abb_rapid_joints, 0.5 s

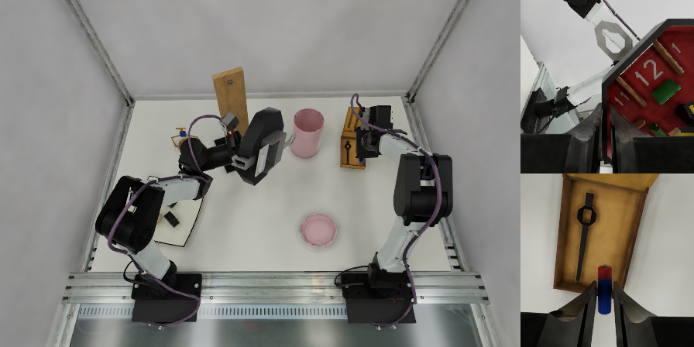R joints -3 108 70 -20 -3 -4, 431 -317 58, 55 2 -84, 3 -100 0, 14. L joints -24 97 44 70 56 -97, 277 10 284, 15 -97 17, -13 15 98, 5. Camera -160 2 970, 49 3 -87, 0 -100 -3
T_ROB_R: MoveAbsJ [-2.9,108.3,70.2,-19.6,-3.1,-4.3], vmax, fine, tool0;
T_ROB_R: g_MoveTo 14.1;
T_ROB_L: MoveAbsJ [-23.9,96.7,44.2,70.1,55.6,-97.0], vmax, fine, tool0;
T_ROB_L: g_MoveTo 5.4;

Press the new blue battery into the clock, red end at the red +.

T_ROB_R: MoveAbsJ [-3.2,78.7,59.2,-28.2,-17.3,-1.2], vmax, fine, tool0;
T_ROB_R: g_MoveTo 0.0;
T_ROB_L: g_MoveTo 0.0;
